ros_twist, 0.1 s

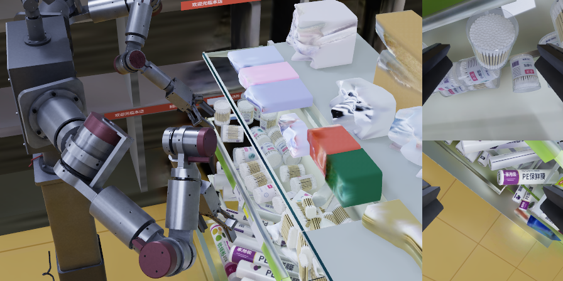R 320 -475 133, 31 -2 -95, 61 -77 21, 82. L 467 90 86, 68 -16 -71, 31 94 9, 72. Camera -2 -1525 1283, 22 76 -61, 96 -28 0

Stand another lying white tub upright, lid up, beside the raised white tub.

right_twist: {linear: {x: 0.000, y: 0.000, z: 0.000}, angular: {x: 0.00, y: 0.00, z: 0.00}}
right_gripper: {position: 0.082}
left_twist: {linear: {x: 0.070, y: -0.032, z: -0.040}, angular: {x: 0.00, y: 0.00, z: 0.00}}
left_gripper: {position: 0.072}
